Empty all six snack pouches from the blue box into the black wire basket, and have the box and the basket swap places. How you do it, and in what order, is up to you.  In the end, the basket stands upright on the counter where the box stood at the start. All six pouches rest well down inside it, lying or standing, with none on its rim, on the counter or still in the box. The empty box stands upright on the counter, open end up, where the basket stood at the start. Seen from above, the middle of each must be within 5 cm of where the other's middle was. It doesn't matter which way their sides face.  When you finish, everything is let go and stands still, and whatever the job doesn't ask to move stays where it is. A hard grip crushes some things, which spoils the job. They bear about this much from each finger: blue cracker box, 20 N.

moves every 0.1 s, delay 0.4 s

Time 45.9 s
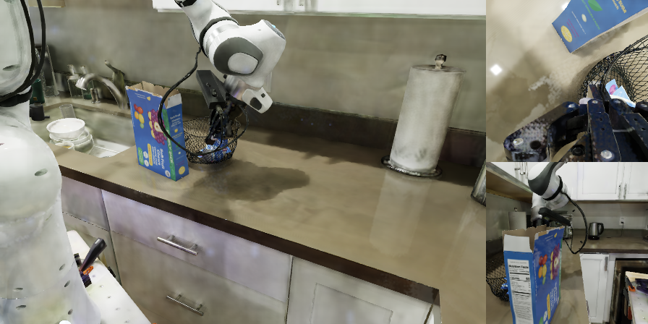C526 R481588455453586519467463587004e444469365

R512496427502497500496
R505498426502498500496
R502500428502498499496
R498506447503498499496
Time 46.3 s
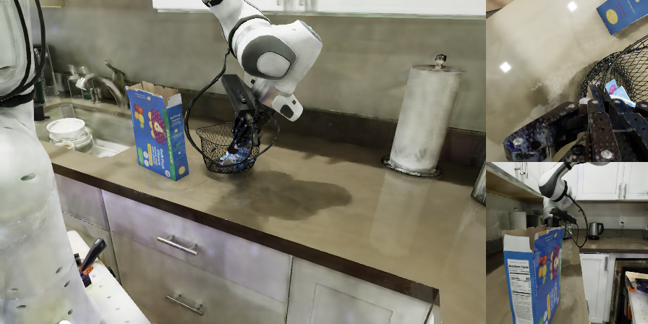C526 R497588439452586519468463587004e447469362

R494512467503498499496
R493512484503497499496
R494512494502497498496
R496509498502498498496
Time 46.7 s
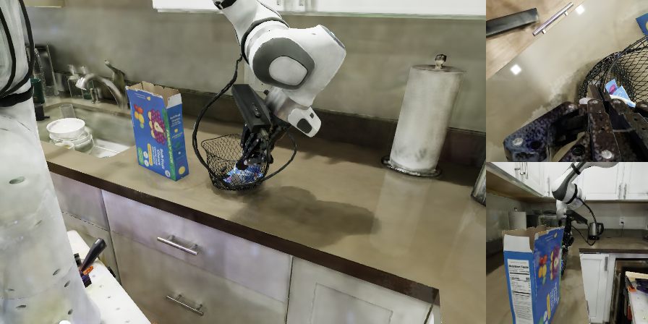C526 R502589418452586518468463588004e446467356

R497509499502499498496
R497508499502499498496
R498508499502499498496
R498508499502499498496
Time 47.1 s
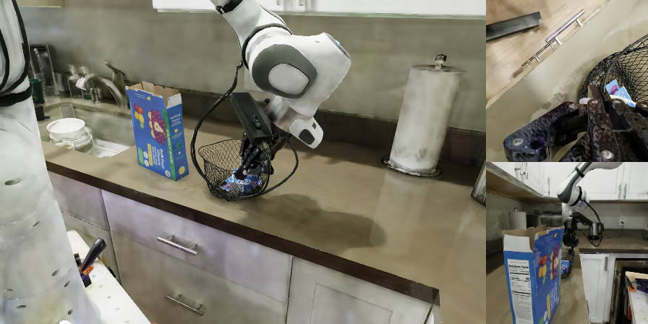C526 R501591412450585518468462587004e445466354

R498508499502499498496
R497507499
R497505500
R498502501
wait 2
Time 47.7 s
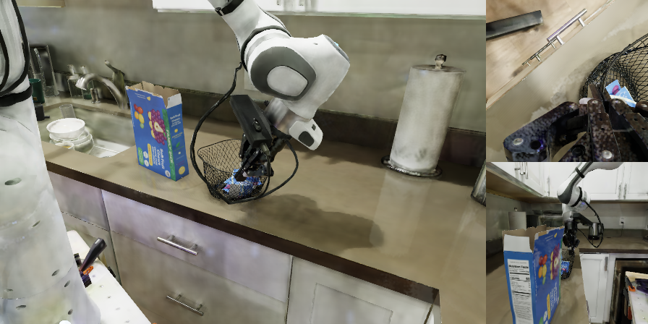C526 R501592412451585518466462586004e445466354

hold
hold
hold
hold
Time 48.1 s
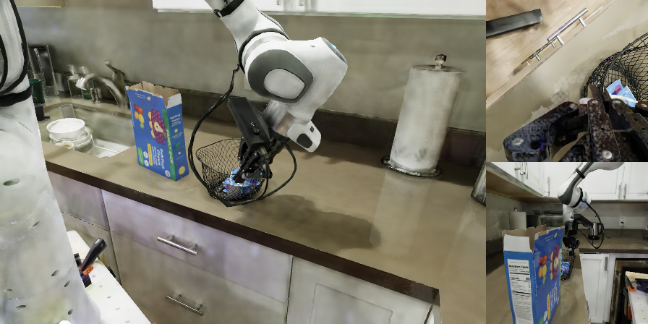C526 R500593412452585519466462586004e445466354

R501500501500500500540
R501500500500500500540
R501500500500500500540
R501499500500500500530
R502498500500500500520
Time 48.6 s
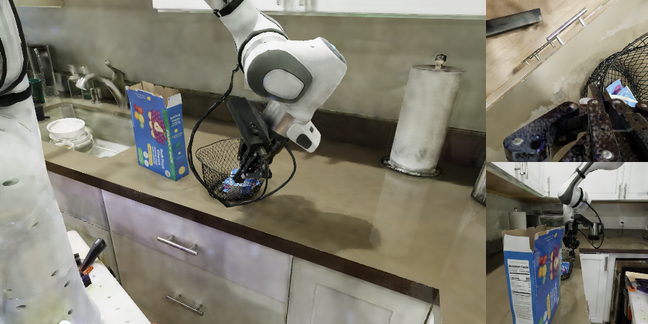C526 R500593412452585519466461586005e445466354

R502497500500500500510
R502497500
R502497500
R502497500
